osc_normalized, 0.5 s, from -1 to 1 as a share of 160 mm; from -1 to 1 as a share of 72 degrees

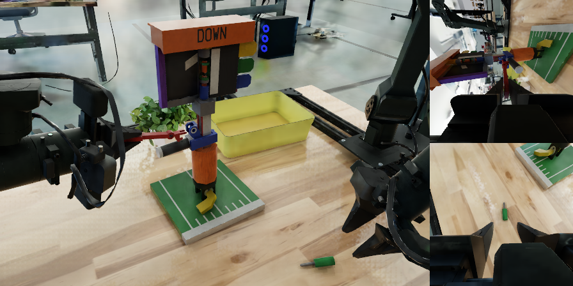R -199 -163 65, 22 47 -86, 90 -43 -1, 41. L 32 96 192, 33 -92 -23, 0 25 -97, 7. Camera -391 168 452, 75 -37 -55, -45 -89 0

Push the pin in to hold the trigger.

[0.014, 0.023, -0.059, 0.000, 0.001, 0.006, -0.05, 0.000, -0.001, 0.003, 0.000, 0.000, 0.000, 1.00]
